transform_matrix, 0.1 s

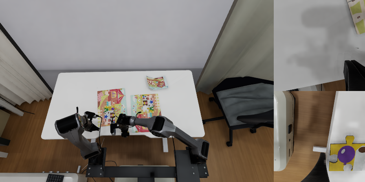R 178 141 14, 0 -1 -100, 99 12 0, 70. L 177 378 53, 7 4 -100, -24 -97 -5, 0. Camera -142 33 1144, 50 2 -87, -1 -100 -2
right matrix: -0.115 0.993 -0.002 0.178 0.993 0.115 -0.007 0.141 -0.007 -0.002 -1.000 0.014; gripper: 0.070
left matrix: 0.968 -0.241 0.071 0.177 -0.244 -0.969 0.038 0.378 0.059 -0.054 -0.997 0.053; gripper: 0.000

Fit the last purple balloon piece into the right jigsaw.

right matrix: -0.122 0.993 -0.001 0.179 0.993 0.122 -0.004 0.141 -0.004 -0.002 -1.000 0.010
left matrix: 0.968 -0.242 0.070 0.177 -0.245 -0.969 0.039 0.378 0.059 -0.055 -0.997 0.053
